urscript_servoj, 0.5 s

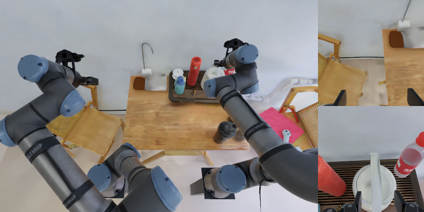R joints -75 -83 -113 -40 79 15, 584 -338 319, 57 -4 -82, -8 -100 0, 51. L joints -45 -54 -109 -86 69 42, 378 353 431, 48 -3 -87, -2 -100 2, 88. Camera -85 1 1039, 49 3 -87, 1 -100 -3
servoj([-1.3146, -1.4510, -1.9741, -0.7030, 1.3836, 0.2677]) # right
rq_move(108) # right
servoj([-0.7876, -0.9355, -1.9091, -1.5083, 1.2062, 0.7244]) # left
rq_move(0) # left

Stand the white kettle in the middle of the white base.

servoj([-1.3522, -1.6262, -1.9502, -0.5458, 1.4049, 0.2354]) # right
rq_move(109) # right
servoj([-0.7894, -0.9355, -1.9105, -1.5053, 1.2075, 0.7227]) # left
